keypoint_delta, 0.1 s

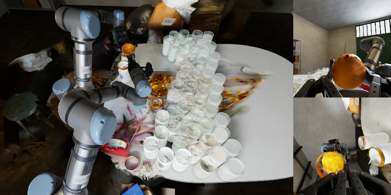R -109 745 823, -32 14 94, -12 98 -18, 3. L -111 711 848, 33 -24 -91, -94 0 -34, 79. Camera 1040, 0 82 57, 100 0 0

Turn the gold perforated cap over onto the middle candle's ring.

R500500500502481504498518497 L500500500518500506482500494
